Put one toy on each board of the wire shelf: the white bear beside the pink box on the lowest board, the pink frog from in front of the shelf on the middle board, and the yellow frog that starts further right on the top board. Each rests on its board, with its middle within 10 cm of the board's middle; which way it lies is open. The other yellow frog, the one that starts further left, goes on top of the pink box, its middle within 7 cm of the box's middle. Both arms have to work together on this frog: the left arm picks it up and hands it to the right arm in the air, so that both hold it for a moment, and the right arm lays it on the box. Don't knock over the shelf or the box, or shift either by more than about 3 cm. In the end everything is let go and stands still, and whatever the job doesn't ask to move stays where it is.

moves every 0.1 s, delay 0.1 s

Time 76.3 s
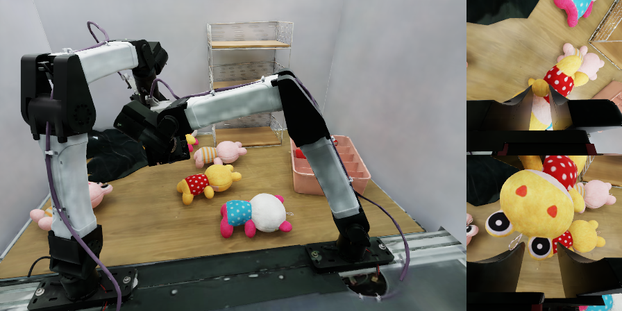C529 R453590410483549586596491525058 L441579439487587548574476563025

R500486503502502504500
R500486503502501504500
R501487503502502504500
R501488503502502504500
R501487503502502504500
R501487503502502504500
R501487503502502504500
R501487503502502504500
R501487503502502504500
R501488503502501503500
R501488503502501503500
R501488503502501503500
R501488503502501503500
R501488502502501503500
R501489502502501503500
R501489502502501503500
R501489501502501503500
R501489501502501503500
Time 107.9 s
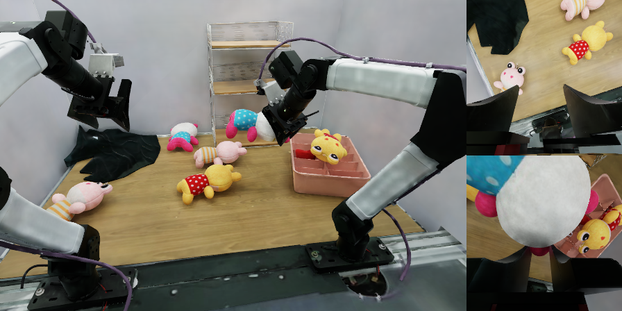C529 R535581422483577561579474556030 L424560398512571569598501482082

R490500546512500503490
R491504547512500502490
R492508547511500501490
R494512555512501500490
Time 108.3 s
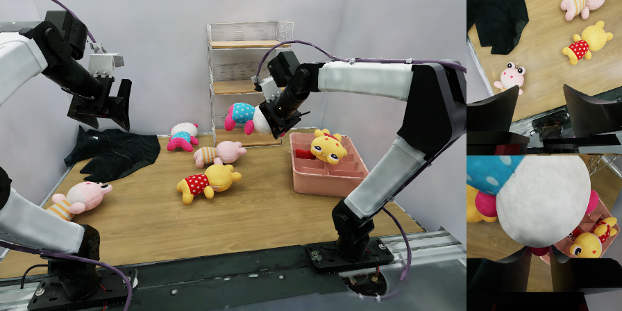C529 R533582434483572568580470552030 L424560398512571569598501482082

R496511544510501500490
R497512544509500500490
R497511545508500501490
R498515552508500501490
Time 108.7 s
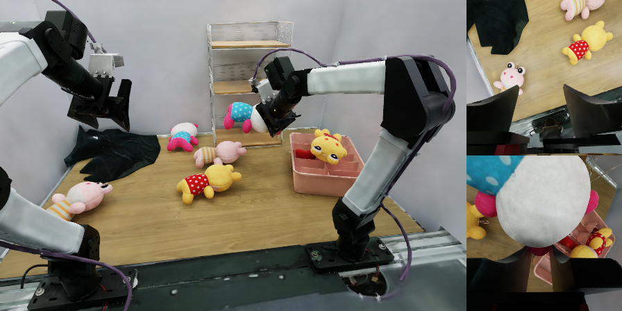C529 R533586445485569571580466549029 L424560398512571569598501482082

R496512542506499501490
R493508543507498502490
R490502547509497504490
R490503556509497505490
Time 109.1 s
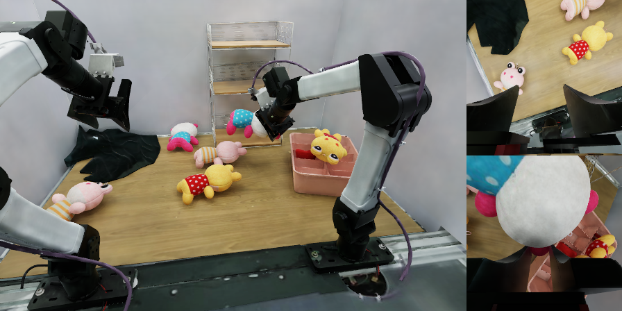C529 R534593454489570571580464548029 L424560398512571569598501482082

R493504545508497504490
R493509543507497504490
R492510542507496504490
R492512551507497504490
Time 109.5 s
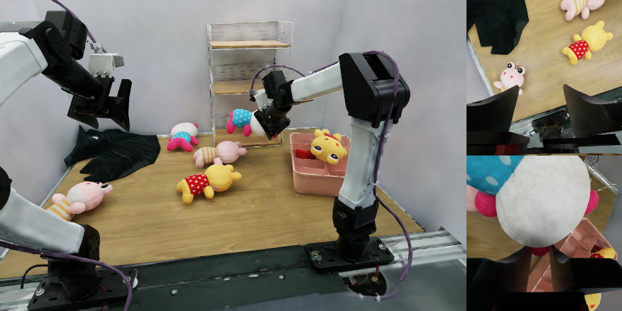C529 R533599464488569571580464548029 L424560398512571569598501482082

R494509542507497504490
R495511541507497503490
R494511541507497504490
R492511546507497504490
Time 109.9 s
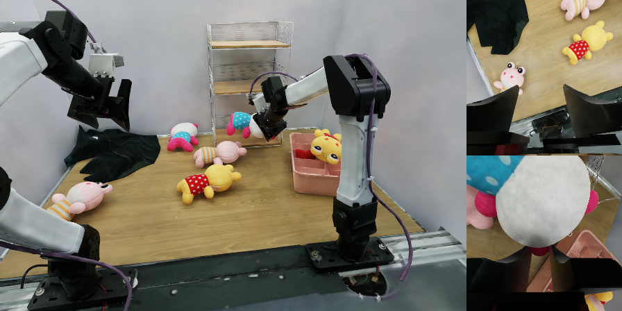C529 R533605474488569571580464548029 L424560398512571569598501482082

R493518549507497504490
R495522547506497503490
R496515540506497503490
R495512539507497503490
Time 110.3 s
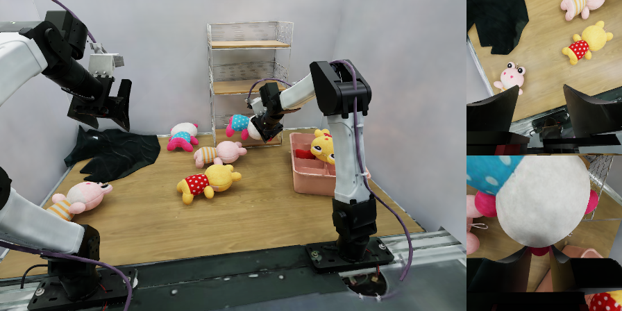C529 R533614484488569571581465548029 L424560398512571569598501482082

R495510537507497503490
R494509540508497504490
R494511539507497503490
R496509530506498503490
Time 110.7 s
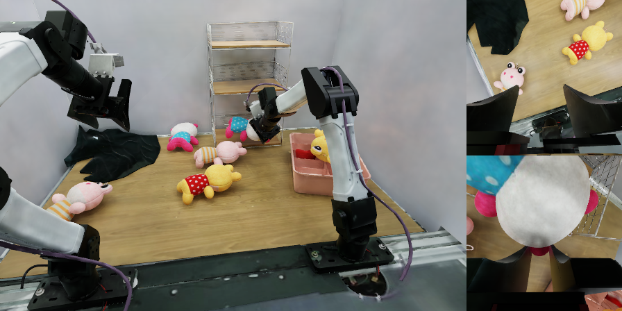C529 R532618493488568572581464547029 L424560398512571569598501482082

R496506526505498503490
R496503523506497503490
R496502524506497503490
R497504522505498503490
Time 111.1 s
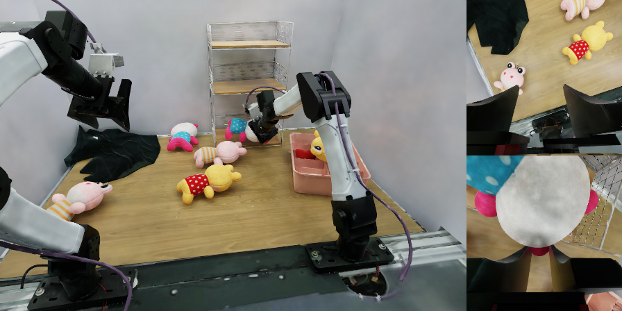C529 R531621497487568573581464547029 L424560398512571569598501482082

R498504518505498502490
R498505516505498502490
R498505514504498502490
R498506515505498503490
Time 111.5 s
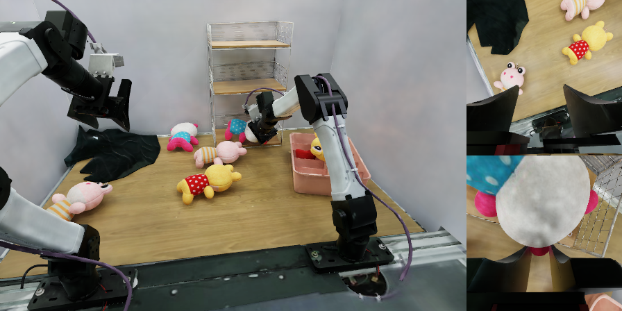C529 R531623499488568572580464547029 L424560398512571569598501482082

R498507515505498503490
R498504514505498503490
R499502513505498503490
R499500512505498503490
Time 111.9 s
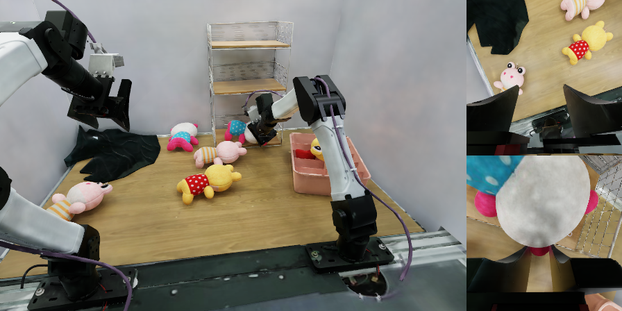C529 R531625500488568572581464547029 L424560398512571569598501482082

R499500511505498503490
R499500511504498502490
R499500511504498502490
R499500510504498502490
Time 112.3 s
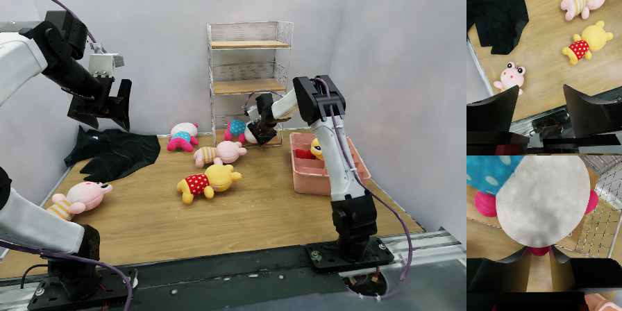C529 R531625500487567573581464547029 L424560398512571569598501482082

R499501510504498502490
R499501509504498502490
R499501510504498502490
R499501510504498502490
R499501509504498502490
R499501509504498502490
R499501509504498502490
R499501509504498502490
R499501509504498502490
R499501509504498502490
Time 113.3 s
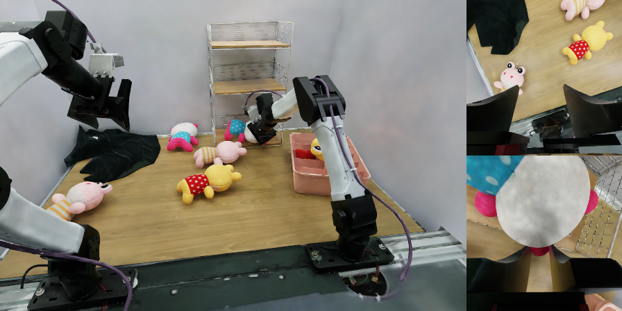C529 R530625501487566574581464547029 L424560398512571569598501482082

R500501507503498502490
R500501504
R500501503
R499501503
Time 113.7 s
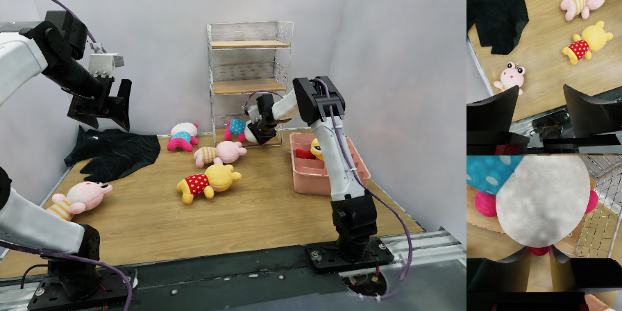C529 R530625502486565574580464547029 L424560398512571569598501482082

R499501503501499501532
R499501503501500501532
R500501503501500501531
R496504500
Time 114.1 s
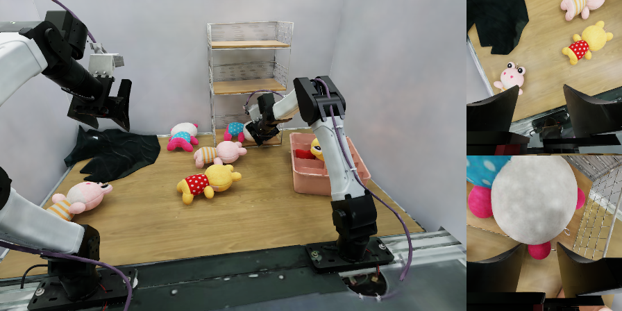C529 R532624503486564575580463546060 L424560398512571569598501482082

R495504499
R495504499
R495504499
R495501495
R495498490
R495495483
R495491476499498502500
R494485470498495502500
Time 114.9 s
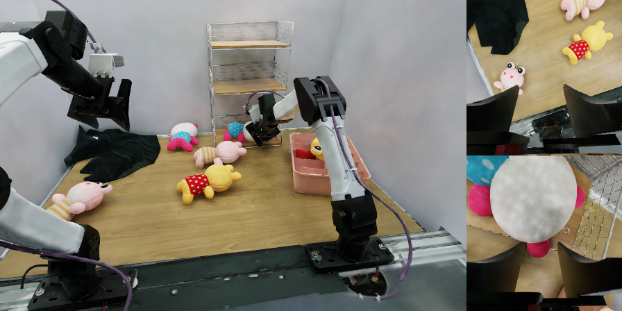C529 R532625501486565575580463547060 L424560398512571569598501482082

R494476469497493503500
R492472468496487503500
R491469466494483504500
R490471462492478505500
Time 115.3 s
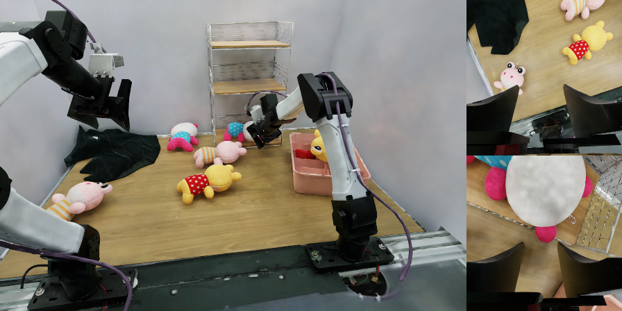C529 R530621494478566572577466554060 L424560398512571569598501482082

R492474460491475505500
R494479457490474506500
R494482455489473507500
R490483452489472508496
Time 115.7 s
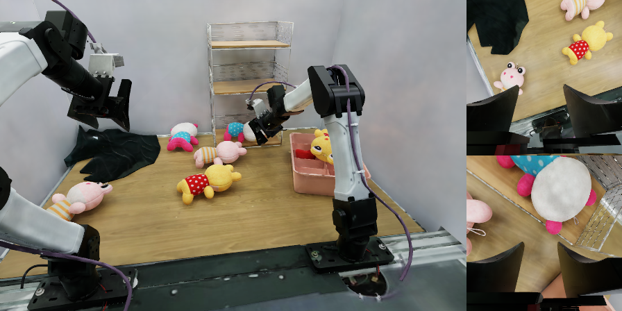C529 R529614488461568562566474571060 L424560398512571569598501482082

R487483450490472509500
R485481449491472511500
R483480449491472512500
R481481450492473514500
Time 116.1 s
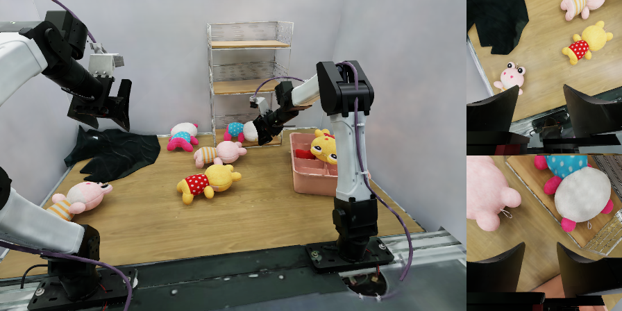C529 R526610479442567547549483585057 L424560398512571569598501482082

R480483453492476514500
R482483459493480512500
R481486466494483512500
R482487473496485511500
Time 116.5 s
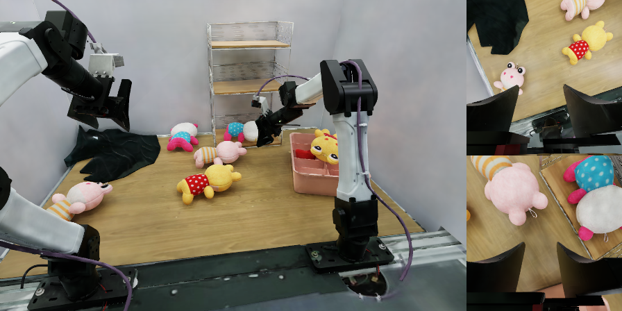C529 R522609472429563531534492594057 L424560398512571569598501482082

R483488478496487511500
R484491481496488509500
R486494483496490508500
R487498487495491508500
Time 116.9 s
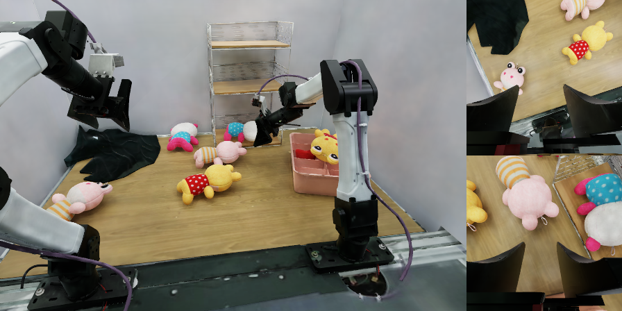C529 R518606470422557526526492596057 L424560398512571569598501482082

R488504487494491508500
R489507489494492507500
R492506488494493505500
R494503488495495504500
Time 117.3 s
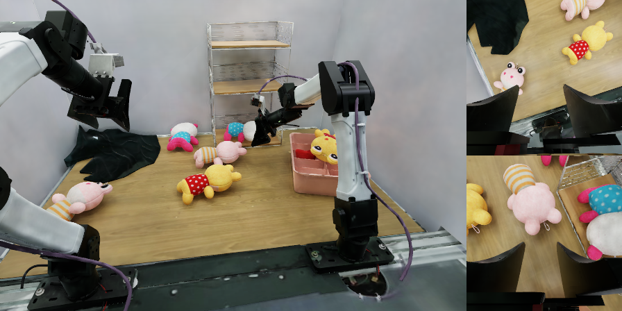C529 R516608469418554521521494598057 L424560398512571569598501482082

R495499489495496504500
R496499488495497503500
R496500489495497503500
R497500489495497503500
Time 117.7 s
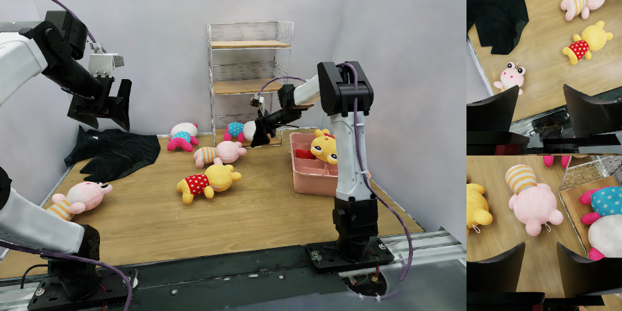C529 R516607469417553520520494598057 L424560398512571569598501482082

R497500489495497503500
R497500489495497503500
R497500489495497502500
R497501489495497502500
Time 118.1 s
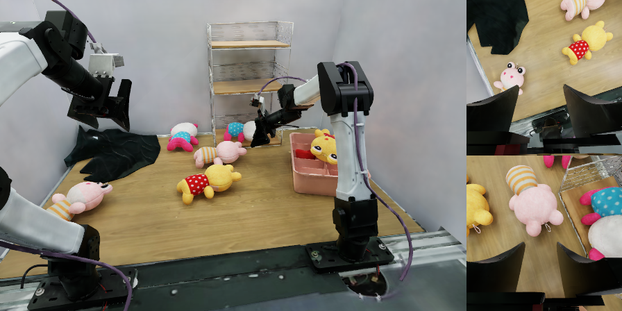C529 R515607469417552520520494598057 L424560398512571569598501482082

R497501489495498502500
R497501489494498502500
R498501489494498502500
R498502488494498502500
R497501489494498502500
R497502489494498502500
R498502489494498502500
R497501489494498502500
R497502488494498502500
R498501489494498502500
R498501489494498502500
R497502489494498502500
R498502488494498502500
R498501488494498502500
R497502488494498502500
R494506488494498502500
R491511488494498502500
R484518489494499502500
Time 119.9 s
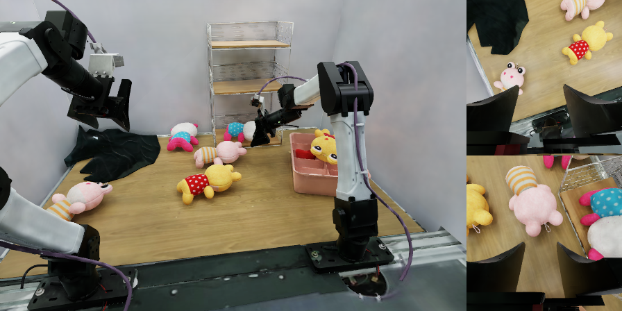C529 R515607470417552520519493598057 L424560398512571569598501482082

R479525489494499502500
R478530488493499501500
R477530486492499500500
R480525487493499500500
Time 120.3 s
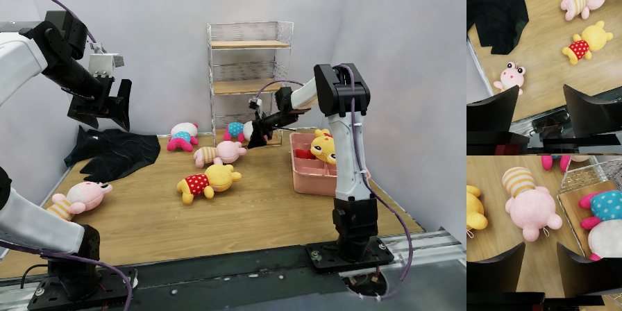C529 R511611471416551520519493598057 L424560398512571569598501482082

R485521488493500500500
R488519489494501499500
R489520488493501499500
R488521486493500499500
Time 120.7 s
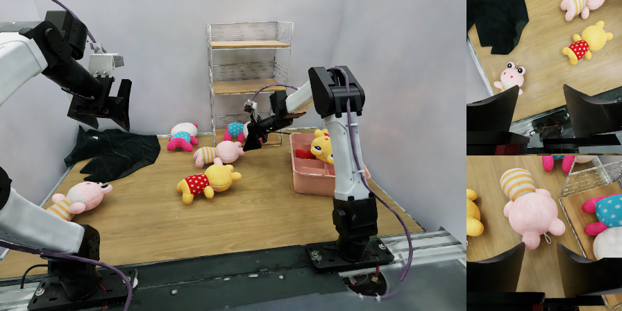C529 R508613472416550521520492598057 L424560398512571569598501482082

R488522486492499499500
R489522485492499498500
R491520485492499498500
R493515486493500498500
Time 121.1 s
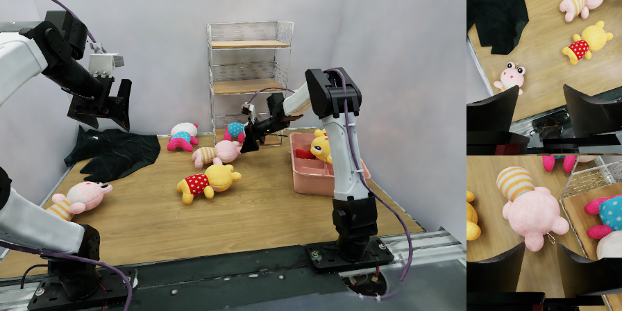C529 R506616471416550521520493598057 L424560398512571569598501482082

R495511487494500499500
R495511487494500499500
R496511486493499499500
R496512485493499499500
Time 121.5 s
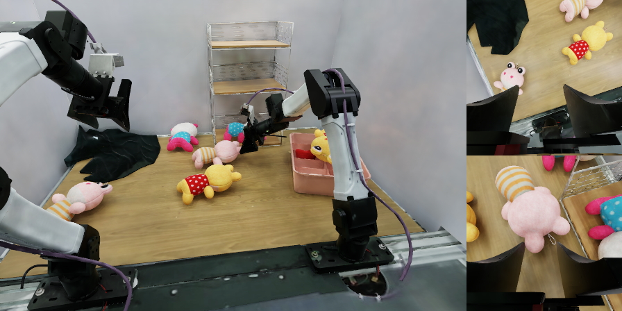C529 R505616472416550521520493598057 L424560398512571569598501482082

R496512485493499499500
R496512485493499499500
R496512485493499499500
R496512485493499499500
R496512485493499499500
R496512485493499499500
R498510487494499499500
R500507492496500499500
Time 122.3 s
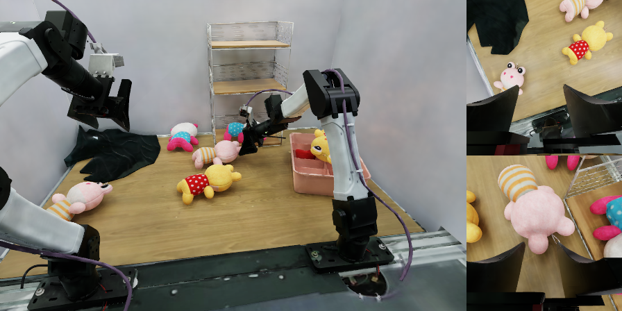C529 R504618469416551519520496598057 L424560398512571569598501482082

R501505495497500499500
R501504495497500499500
R501504495
R501504495
R501504496
R501504495
R501504495
R501504496
R502504496
R501504495
R501504495
R499504496
R497505497
R498505497497500499460
R498505497498500499460
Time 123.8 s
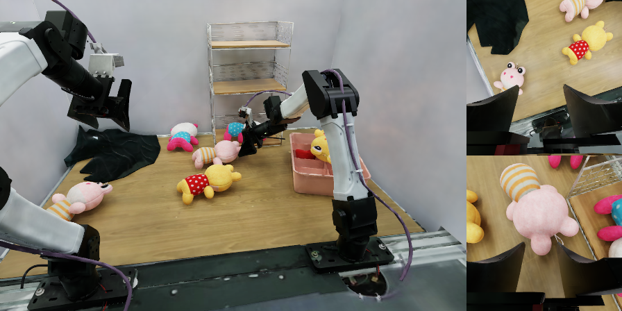C529 R504619469416551518519497598046 L424560398512571569598501482082

R500503498498500500460
R500502499498500500468
R500501499499500500469
R500501499499500500469
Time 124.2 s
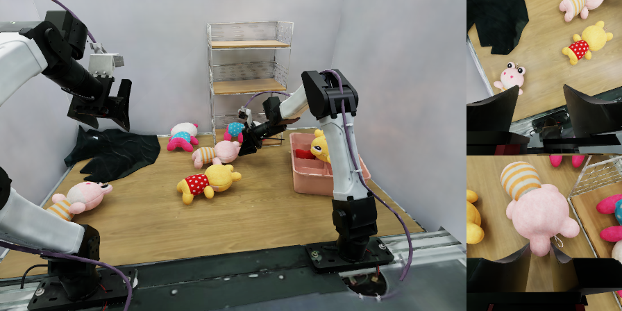C529 R503619469416552518519497598031 L424560398512571569598501482082

hold
R502495498
R504489498
R504475497
R504461497
R503445497
R503431498
R502428501504500501490
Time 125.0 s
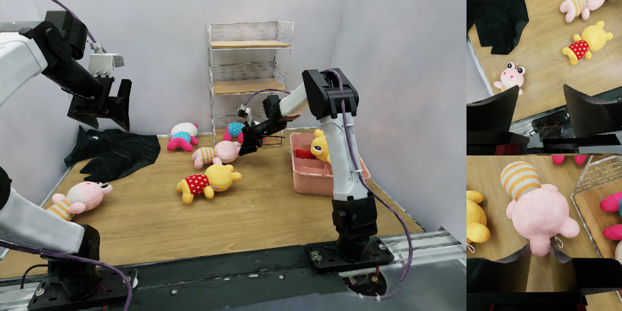C529 R504615467417554515519503598031 L424560398512571569598501482082

R501431501505500502490
R502447500505500501490
R503463499503500501490
R503471499503500501490
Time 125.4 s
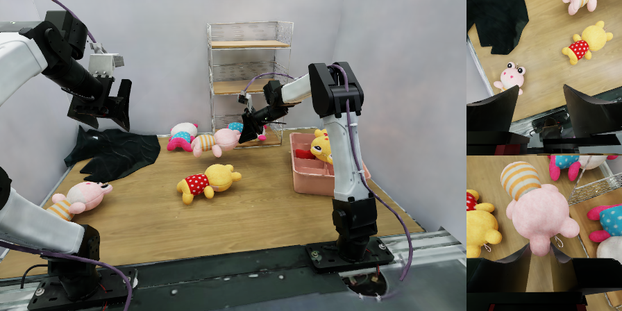C529 R504605468417554515519502598031 L424560398512571569598501482082

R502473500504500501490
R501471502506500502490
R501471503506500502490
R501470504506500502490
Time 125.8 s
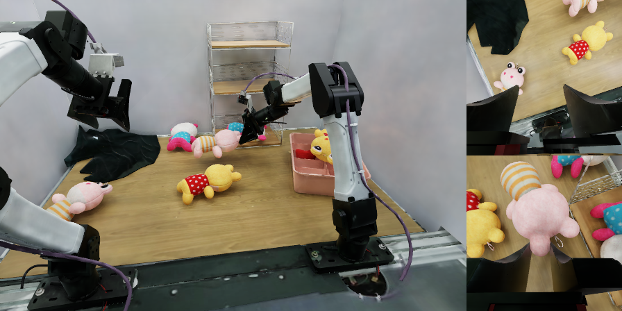C529 R504605467417555515520504598031 L424560398512571569598501482082

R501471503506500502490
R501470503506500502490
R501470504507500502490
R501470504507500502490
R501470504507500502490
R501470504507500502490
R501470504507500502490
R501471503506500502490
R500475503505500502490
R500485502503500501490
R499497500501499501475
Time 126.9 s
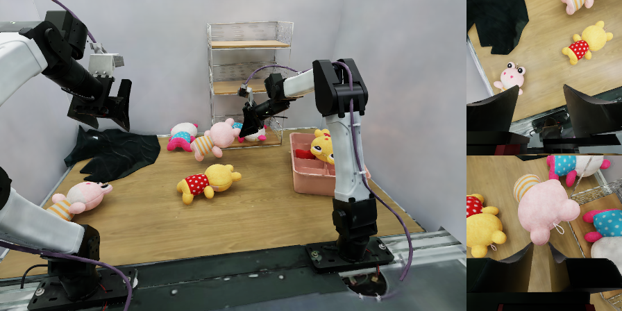C529 R504597468416552518520498598000 L424560398512571569598501482082

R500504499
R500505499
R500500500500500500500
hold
